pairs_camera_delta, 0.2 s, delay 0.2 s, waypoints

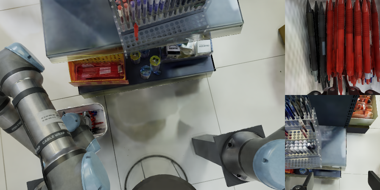R 294 -246 385, -11 -32 94, 97 -25 2, 88. L -274 156 1204, 4 16 99, -13 -98 17, 12. Camera 1292, 0 -15 -99

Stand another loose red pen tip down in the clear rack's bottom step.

L: position x=-1 y=-1 z=+4 rotation rx=+0.0 ry=+0.1 rz=+0.2 grip=-1
